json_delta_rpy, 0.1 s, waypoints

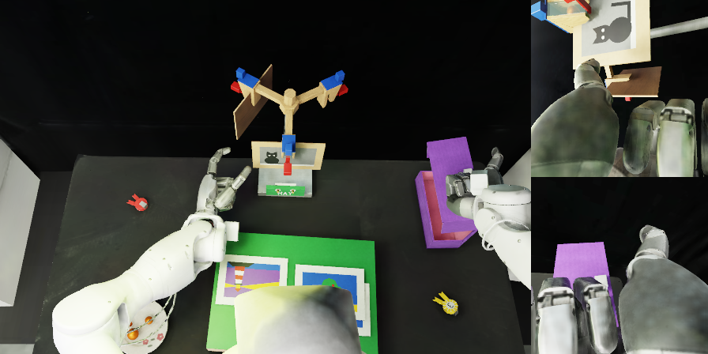R 563 -400 295, 100 -5 -7, 4 -39 92, 95, tips -62 -44 199, -61 -154 198, -22 -77 99, -1 -79 92, 17 -86 81. L 607 122 174, 61 -78 13, 73 48 -49, 95, tips -60 47 197, -64 158 196, -20 76 100, 0 78 94, 19 84 83. Camera 49 44 1232, 45 1 -90, 2 -100 -1

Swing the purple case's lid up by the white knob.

{"right": {"position": {"x": 1.3, "y": -12.8, "z": 5.8}, "rotation": {"roll": -1.9, "pitch": 0.4, "yaw": -1.4}}}
